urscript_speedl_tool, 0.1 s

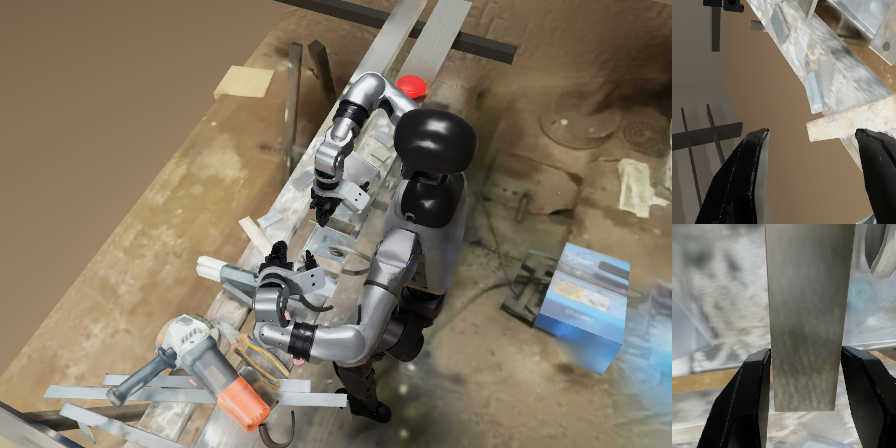R -23 1053 731, -6 99 -15, -43 -16 -89, 32. L -108 979 594, 6 48 88, 5 88 -48, 41. Camera 1101, 0 83 56, 100 0 0

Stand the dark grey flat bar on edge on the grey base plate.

speedl(in_tool([-0.009, -0.006, -0.023, -0.68, 0.02, -0.01]), a=5) # right
rq_move(255) # right
speedl(in_tool([0.098, -0.022, 0.110, -0.33, 0.28, 0.25]), a=5) # left
rq_move(128) # left
